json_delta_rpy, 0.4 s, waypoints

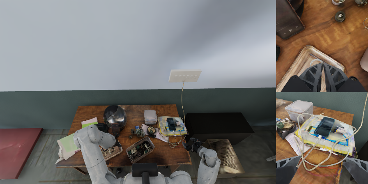R 354 -412 180, 74 30 -60, 38 -93 0, 79. L 381 223 91, 28 -16 -95, -51 -86 -1, 2. Camera -71 31 1301, 68 -1 -74, -2 -100 0

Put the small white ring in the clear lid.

{"left": {"position": {"x": -33.5, "y": 4.2, "z": -42.4}, "rotation": {"roll": -0.1, "pitch": 0.7, "yaw": -16.2}, "grip": 0.00}}
